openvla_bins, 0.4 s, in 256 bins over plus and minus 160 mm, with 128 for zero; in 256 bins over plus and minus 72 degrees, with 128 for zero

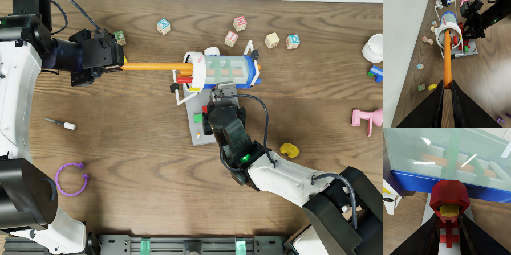R 65 -72 823, -14 -66 73, 99 -14 7, 27. L -163 -135 690, 65 0 76, 8 100 -6, 15. Camera 856, 4 -31 -95

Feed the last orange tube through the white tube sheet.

128 128 128 128 128 128 0 134 128 130 128 128 128 0
